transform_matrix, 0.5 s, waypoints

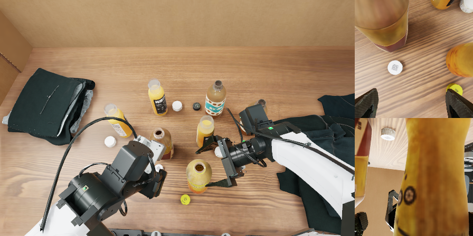R 199 -27 141, -22 85 -47, -95 -29 -7, 92. L 188 112 140, 41 -29 -86, -42 -90 10, 62. Camera 49 8 752, 44 7 -89, 4 -100 -6
right matrix: 0.194 -0.955 -0.225 0.199 -0.434 -0.289 0.853 -0.027 -0.880 -0.068 -0.471 0.141; gripper: 0.092
left matrix: 0.811 -0.415 0.412 0.188 -0.317 -0.904 -0.287 0.112 0.492 0.103 -0.865 0.140; gripper: 0.062

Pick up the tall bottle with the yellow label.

right matrix: 0.109 -0.965 -0.240 0.184 -0.465 -0.263 0.845 -0.013 -0.879 0.019 -0.477 0.127; gripper: 0.084
left matrix: 0.812 -0.415 0.411 0.188 -0.317 -0.904 -0.286 0.112 0.490 0.102 -0.866 0.140
